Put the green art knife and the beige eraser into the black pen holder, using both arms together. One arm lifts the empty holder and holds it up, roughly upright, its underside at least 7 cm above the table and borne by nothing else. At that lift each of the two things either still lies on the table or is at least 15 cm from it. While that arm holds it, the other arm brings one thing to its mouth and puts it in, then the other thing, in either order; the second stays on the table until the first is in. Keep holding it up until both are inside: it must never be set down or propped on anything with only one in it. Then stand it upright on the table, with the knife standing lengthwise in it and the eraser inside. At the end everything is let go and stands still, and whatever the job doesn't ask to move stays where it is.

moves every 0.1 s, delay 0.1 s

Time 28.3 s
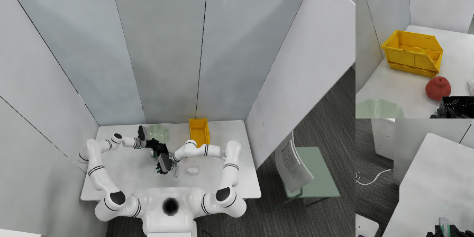C556 R466796359440580494464480591016e567727353 L472797402570567525534500406004e397704345

R506452520498511517490e537510479
R508456522497511517490
R508458525498511517490
R509463529498511517490
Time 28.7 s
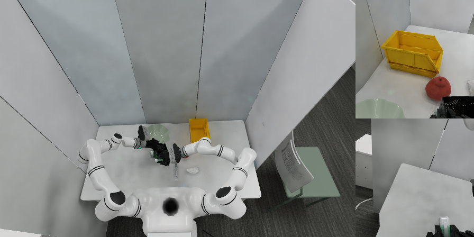C556 R467776368421562503484475595016e581731345 L472797402570567525534500406004e397704345

R509469531497511517490
R508480528496511517490
R505487520497511518490
R503492515496511519490e497540465
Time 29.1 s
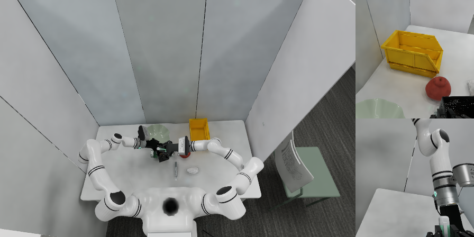C556 R471765380410541515504475597016e587738335 L472797402570567525534500406004e397704345

R503493514496511519490
R502495511496511519490
R501496509496510519490
R501496508496510519490
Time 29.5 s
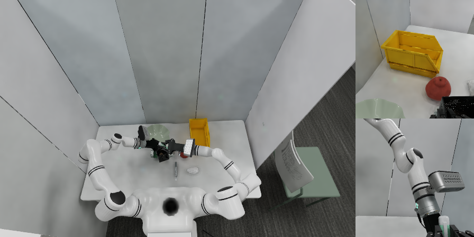C556 R472762385406518528524480595015e583753321 L472797402570567525534500406004e397704345

R500496507496510519490
R499497503497506512490
R499497503497506511490
R501496505498507514490
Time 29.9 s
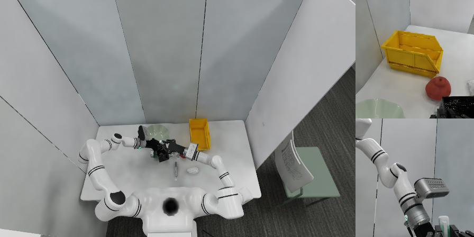C556 R473761388408499538538489592015e573764309 L472797402570567525534500406004e397704345

R501498504497506513490
R500496504498505511490
R500495505499505510490e489504492
R500497505498504508490e496501497
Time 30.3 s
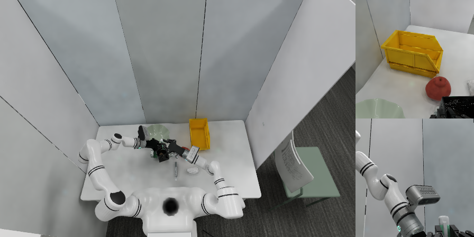C556 R473761390412486546547497588015e565768302 L472797402570567525534500406004e397704345

R501498503498502504490
R501499502
R500499500
hold
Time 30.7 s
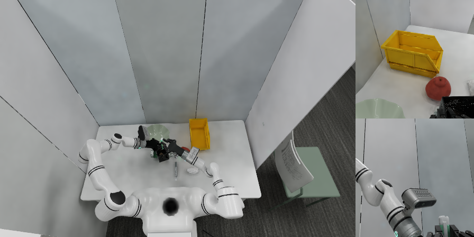C556 R473760391414483549549500587015e563768301 L472797402570567525534500406004e397704345

hold
R500511500
R500523500
R499529499
R498526499499499501490e497500508
R498523499498499501490e501499509
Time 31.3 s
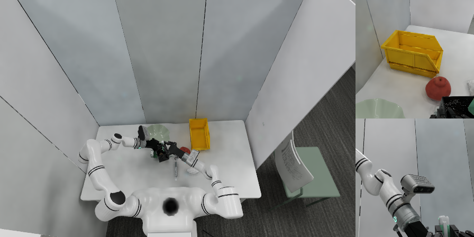C556 R474770391415483549550500587015e560769302 L472797402570567525534500406004e397704345

R499521500
R499517499499500500490
R498512499
R499509500499500500490e504498508
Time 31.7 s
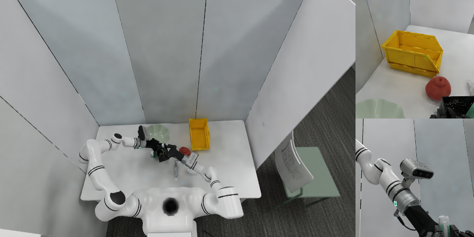C556 R473779390414484549550502587015e559768305 L472797402570567525534500406004e397704345

R499509500e506497509
R502509502
R501508501
hold
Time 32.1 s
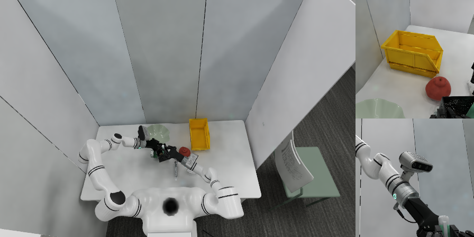C556 R473783390414485550550503587015e560768307 L472797402570567525534500406004e397704345

R499501500
R500503500e503498508
R500503500e505497508
R501504502
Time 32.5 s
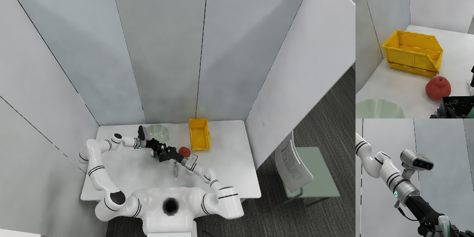C556 R473784390414484549549503587015e560768309 L472797402570567525534500406004e397704345

R501506501
R500503500
hold
hold
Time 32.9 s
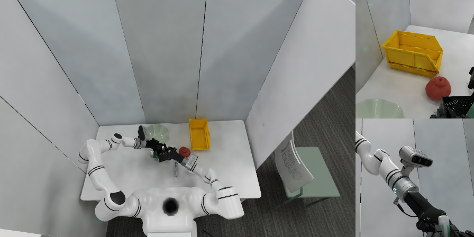C556 R473787390414485549550503587015e560767310 L472797402570567525534500406004e397704345

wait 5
R500500500500500500514
R500500500500500500512
R500500500500500500510
hold
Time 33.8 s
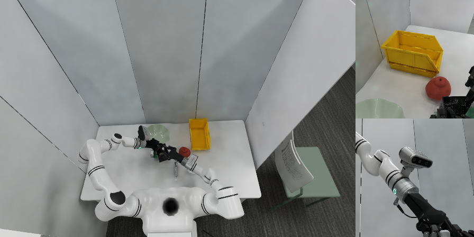C556 R473786390414484549550503587025e560767310 L472797402570567525534500406004e397704345

hold
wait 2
R509494496
R518487492
R528488492 L500507492
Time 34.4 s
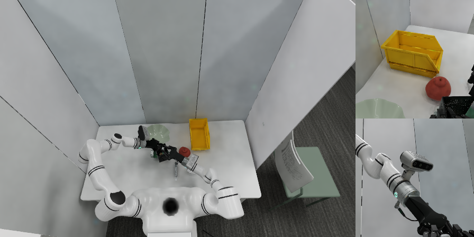C556 R475783389414483549549503587026e562767309 L472797402570567525534500406004e397705345

R533490493 L499513483
R532491494499500499536 L498519477
R529492495499500499536 L496521478
R525492495500500499525 L497521481
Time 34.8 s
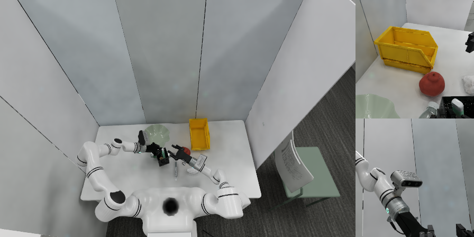C556 R486778387414484549549503587047e572765303 L472802395570567525534501406004e394708342

R522494496500500499507 L499520482
R518496497 L500517487
R515496498 L500517489e500510499
R512496498 L500514493e502508501
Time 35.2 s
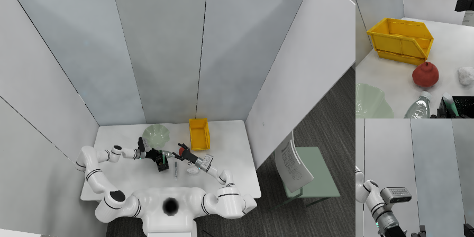C556 R494775385414484549549503587062e578763300 L471810389570567525534501406004e391713340

R510496498 L500512495
R509497498 L500510497
R508498499 L500509497
R508498499 L500507499
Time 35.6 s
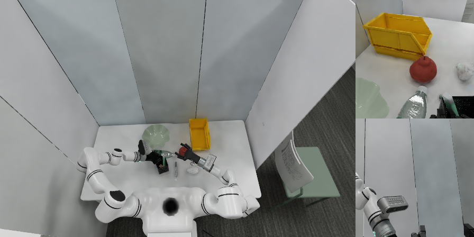C556 R498774385414484549549503587062e581762299 L471814387570567526534500406004e392716340

R507498498 L501507499
R505499499 L501505499
R504499499 L501504498
R505498499 L500505499
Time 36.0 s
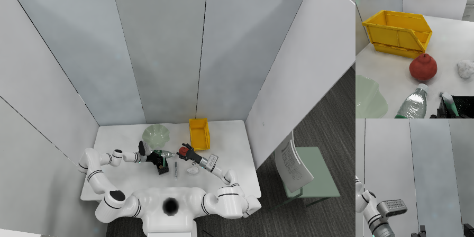C556 R500773384414484549549503587062e582761298 L471817387570567526534500406004e392718339

R505498499 L501504499
R503499499 L501504499
L501505500
L500505500
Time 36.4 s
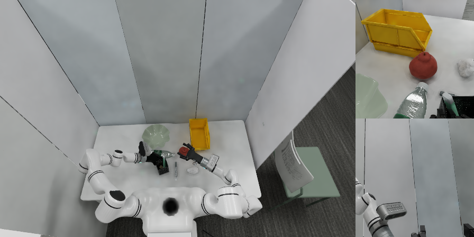C556 R501773384414484549549503587062e583760298 L470818387570567526534500406004e392720339

L501502499
hold
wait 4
L500501499500500500514
L500501499500500500512
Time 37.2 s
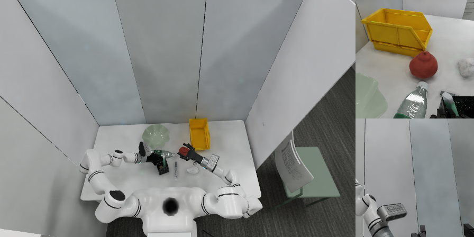C556 R501772384414485549549503587062e583760298 L471819387570567526534500406004e393721339

L500500499500500500509
hold
hold
hold
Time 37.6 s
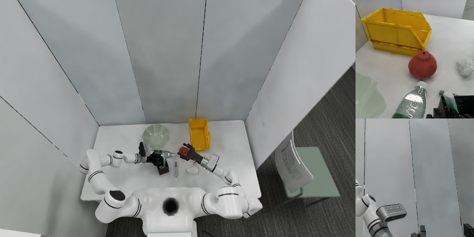C556 R501772384414485549549503587062e583760298 L471819386570567525534500406014e392721339

hold
L499490497
L499481493
L498471488
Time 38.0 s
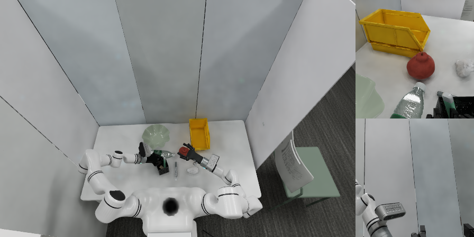C556 R501772384414485549549503587062e583760298 L471817385570567525534500406014e391718338

L498466483
L496465479501499501526
L494467479501499501526
L494477483500499501516
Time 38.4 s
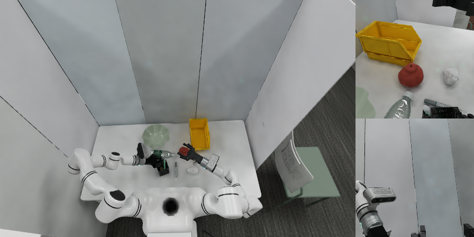C556 R501772384414485549549503587062e583760298 L472804376570566525533500406031e385708334

L495484488
L497492495
L497498499
L498500501
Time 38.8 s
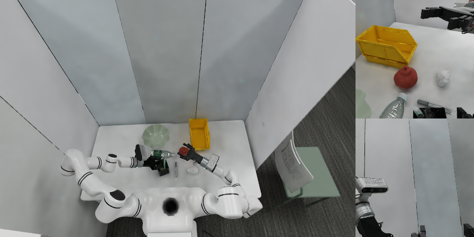C556 R501772384414485549549503587062e583760298 L471798371570567525534500406040e382702330

hold
hold
hold
hold
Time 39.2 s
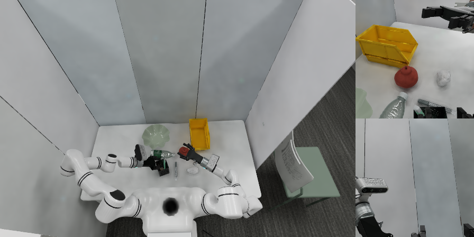C556 R501772384414485549549503587062e583760298 L470798371570567525534500406040e382702330

hold
hold
hold
hold
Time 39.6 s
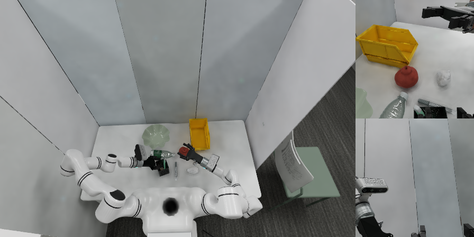C556 R501772384414485549549503587062e583760298 L470798371570567526534500406040e382702330

hold
hold
hold
hold
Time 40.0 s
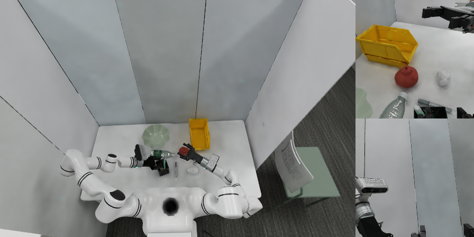C556 R501772384414485549549503587062e583760298 L470798371570567526534500406040e382702330

done
